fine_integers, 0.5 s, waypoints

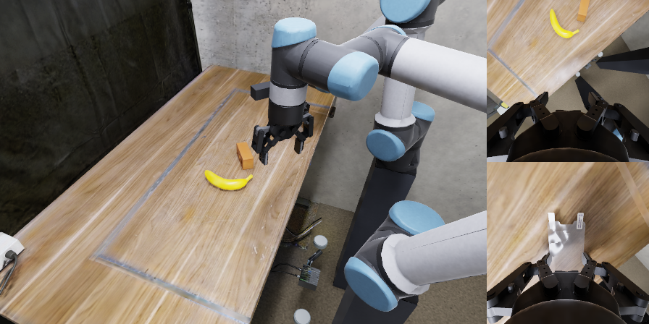R 423 -297 21, 0 0 -100, -73 -68 0, 66. L 326 248 304, 0 0 -100, -67 -74 0, 85. Camera 191 826 790, 28 -70 -65, -93 -37 0
42273,-29746,2064,-28767,12569,-52,6597,32610,24819,30414,29278,-11343,52,8496

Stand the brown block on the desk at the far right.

42216,-29728,2097,-28914,12491,30,8490,32610,24818,30415,29278,-11342,52,8497
